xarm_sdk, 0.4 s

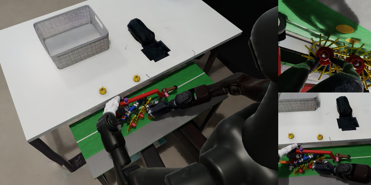R 438 52 -74, 84 25 -49, -42 86 -28, 16, tips 0 91 166, -1 129 182, -14 93 121, -32 100 124, -51 106 119. L 470 154 -29, -7 -69 -72, 99 -11 1, 19, tips -3 104 161, -4 148 168, 12 111 112, 28 109 113, 48 110 110. Camera -14 345 882, 48 -26 -84, -47 -88 0
right.set_servo_cartesian([437.6, 51.8, -74.4, -149.9, 55.6, -128.2])
right.set_gripper_position(148)
right.move_thumb(0.4, 91.5, 166.1)
right.move_index(-1.0, 129.2, 182.1)
right.move_middle(-13.7, 92.9, 121.0)
right.move_ring(-32.2, 100.0, 124.0)
right.move_little(-51.2, 106.1, 119.0)
left.set_servo_cartesian([470.2, 154.2, -29.5, 179.3, 44.2, 82.9])
left.set_gripper_position(174)
left.move_thumb(-3.3, 103.6, 161.5)
left.move_index(-4.3, 147.5, 167.9)
left.move_middle(12.1, 110.7, 111.9)
left.move_ring(27.7, 108.9, 113.2)
left.move_little(48.2, 110.0, 110.4)

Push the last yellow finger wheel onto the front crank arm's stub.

right.set_gripper_position(0)
right.move_thumb(0.5, 90.7, 166.5)
right.move_index(-1.0, 129.7, 182.2)
left.set_servo_cartesian([469.7, 150.9, -31.1, 179.4, 44.4, 82.4])
left.set_gripper_position(425)
left.move_thumb(-3.9, 93.1, 164.1)
left.move_index(-4.6, 154.8, 169.0)
left.move_middle(12.1, 110.7, 111.8)
left.move_ring(27.7, 108.9, 113.3)
